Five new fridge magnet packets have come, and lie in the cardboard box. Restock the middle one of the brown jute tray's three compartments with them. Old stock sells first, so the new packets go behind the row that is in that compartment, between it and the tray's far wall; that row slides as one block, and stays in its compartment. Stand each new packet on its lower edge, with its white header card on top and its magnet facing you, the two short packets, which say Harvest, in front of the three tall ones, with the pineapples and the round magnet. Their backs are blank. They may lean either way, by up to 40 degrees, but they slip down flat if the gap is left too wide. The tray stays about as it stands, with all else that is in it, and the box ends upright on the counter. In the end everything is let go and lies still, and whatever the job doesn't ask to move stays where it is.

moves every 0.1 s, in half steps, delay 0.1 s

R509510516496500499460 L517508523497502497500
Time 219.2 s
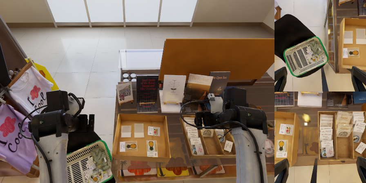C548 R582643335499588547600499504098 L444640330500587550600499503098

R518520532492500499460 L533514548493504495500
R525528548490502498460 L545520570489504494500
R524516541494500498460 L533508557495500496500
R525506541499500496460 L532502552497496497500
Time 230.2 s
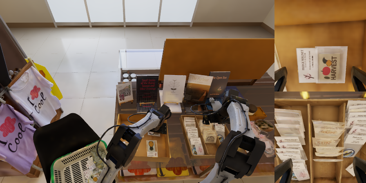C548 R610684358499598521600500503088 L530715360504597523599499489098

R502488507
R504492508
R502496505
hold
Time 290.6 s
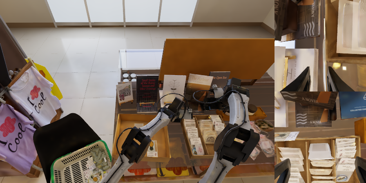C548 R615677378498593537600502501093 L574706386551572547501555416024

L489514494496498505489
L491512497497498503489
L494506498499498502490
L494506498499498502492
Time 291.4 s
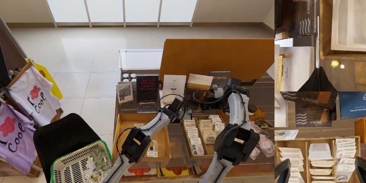C548 R615677378498593537600502501093 L574707385550573546500553415002

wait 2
R494496494502510513500 L495474496502500501504
R487492489502520524500 L491448495503500499500
R478488484500528536500 L486424493505500498500
R475486476499534542500 L483400489506502496500
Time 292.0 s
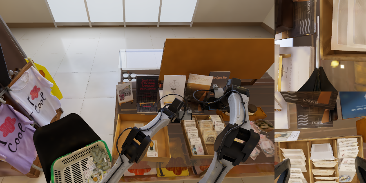C548 R614677379495592538600508495093 L573707385549574546500553415003

R472480471497536548500 L485378488510504495500
R465478468495536549500 L492360493516506491500
R461470467494536551500 L506354502527510484500
R457464467494536551500 L516356510535514481500
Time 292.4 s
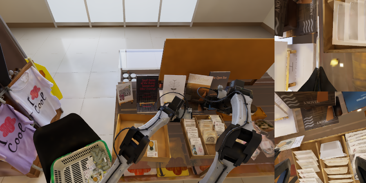C548 R612677377484590540594527478093 L571698383549574546500553415003

R457458467494536551500 L532370522541518475500
R457452465494536551500 L547378534548522468500
R457446465494536551500 L551382536549524465500
R455442465494536551500 L549378535552524463500
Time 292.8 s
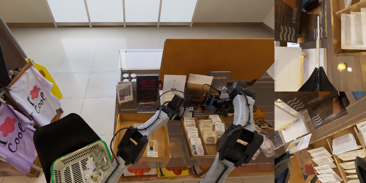C548 R609675376472587541580545461093 L574693385557565551498563422003

R457438465494534551500 L543372533554524462500
R457436467494534551500 L537368533554524462500
R458434468492534550500 L530362530554522462500
R458432468492532550500 L526354529556520463500
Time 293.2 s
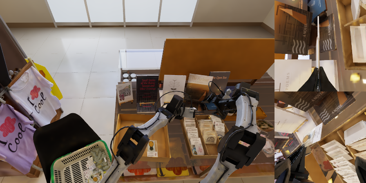C548 R605670374460580545559560446093 L580689388569549554499575434003

R460430469492532550500 L522354523555520465500
R462428469492532552500 L517352517555520465500
R464426470492532552500 L512352513555520465500
R465426468492530552500 L507354509555520465500
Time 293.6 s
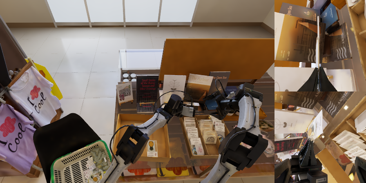C548 R603666374453574548539567436093 L582684390576535555501583445003

R467424469492530552500 L502350505555518465500
R469422468492530552500 L499346502555518465500
R472424466491530554500 L495348496557518466500
R474426467488528555500 L492346493557516466500
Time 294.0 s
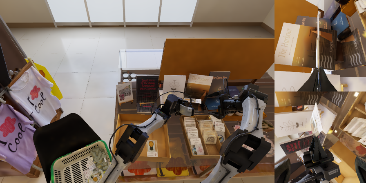C548 R602659372446565554514570430094 L583677392582519554507590458003

R476426466488528557500 L487348489557516466500
R478424466488528557500 L483348488559516466500
R481422465488528557500 L481350482559516466500
R483420464488526557500 L478356479561514467500
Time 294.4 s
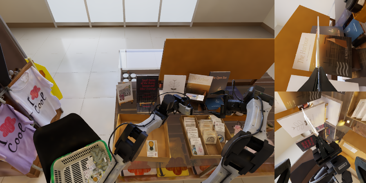C548 R602654371441555559487565425094 L582668392587501550515595473003

R484420462488526557500 L475368474558514468500
R488422462487526559500 L474378471558514470500
R488420462487524559500 L471388468557512472500
R488420462487522559500 L468402465557512472500
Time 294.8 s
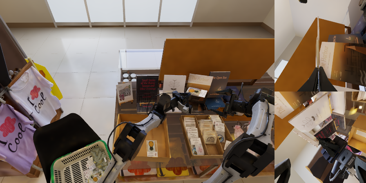C548 R605647368438544565459553425094 L580654389588479541526596493003

R471428475490516550500 L468420465554510475500
R456434486492512540500 L469440468548508479500
R447438493498508529500 L474460473540504485500
R451440501503504520500 L477474477534504489500
